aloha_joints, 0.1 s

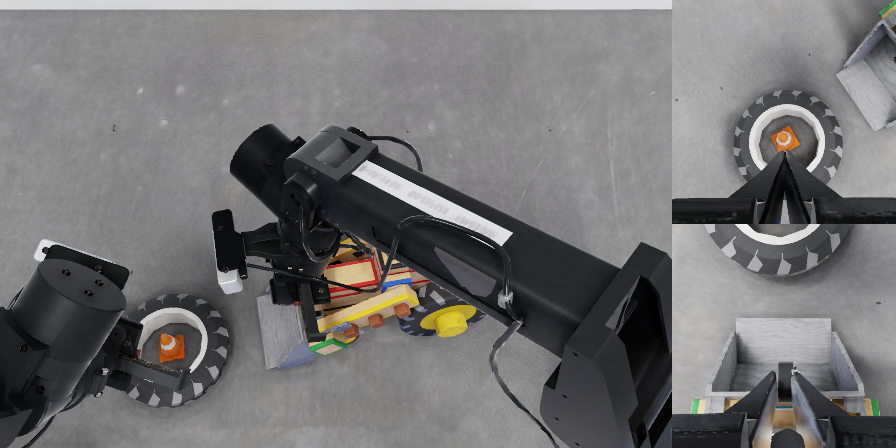R joints 49 123 108 -67 -12 -53, 273 56 97, -6 24 -97, 98 21 0, 9. L joints -39 51 49 -56 -17 -16, 202 201 167, 56 -9 -82, -29 -95 -9, 0. Camera -3 2 716, 51 0 -86, 1 -100 1
[-0.680, 0.882, 0.849, -0.983, -0.298, -0.274, 0.00, 0.851, 2.150, 1.887, -1.167, -0.205, -0.931, 0.10]

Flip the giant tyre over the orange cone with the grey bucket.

[-0.680, 0.882, 0.849, -0.983, -0.298, -0.274, 0.00, 0.852, 2.151, 1.888, -1.168, -0.202, -0.930, 0.00]
